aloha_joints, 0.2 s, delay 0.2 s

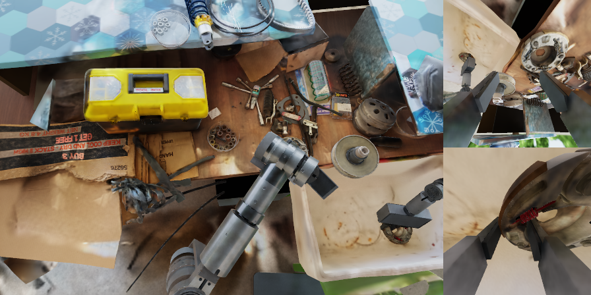R joints -9 86 -32 -35 125 83 31, 490 -267 -297, -37 4 -93, -11 -99 0, 28. L joints -27 76 11 -47 62 -82 13, 634 181 126, 27 -29 -92, 73 68 0, 51. Camera 445 404 851, 31 3 -95, 4 -100 -2
[-0.479, 1.334, 0.194, -0.818, 1.080, -1.434, 0.235, 0.64, -0.154, 1.493, -0.564, -0.610, 2.187, 1.447, 0.540, 0.35]

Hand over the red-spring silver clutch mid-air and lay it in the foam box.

[-0.469, 1.371, 0.234, -0.670, 1.074, -1.470, 0.292, 0.64, -0.204, 1.513, -0.567, -0.554, 2.178, 1.433, 0.511, 0.00]
